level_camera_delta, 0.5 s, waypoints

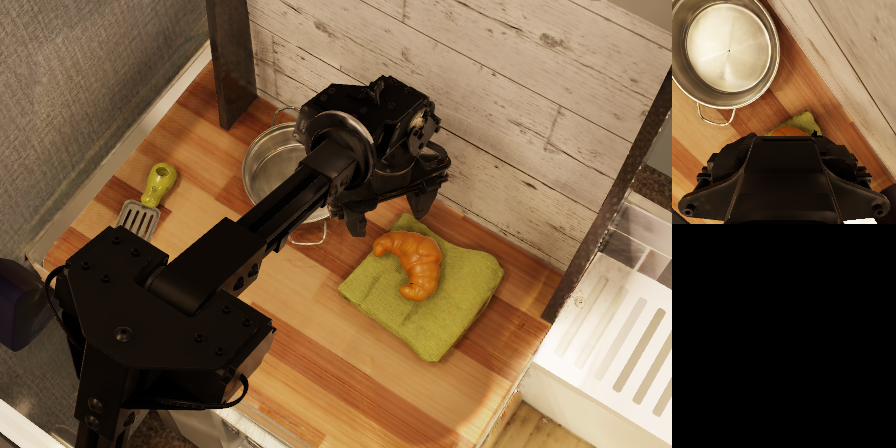R 40 798 384, 0 100 1, 95 0 33, 42. Camera 863, 0 91 42, 100 0 0

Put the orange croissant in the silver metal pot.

R529495478500501500507
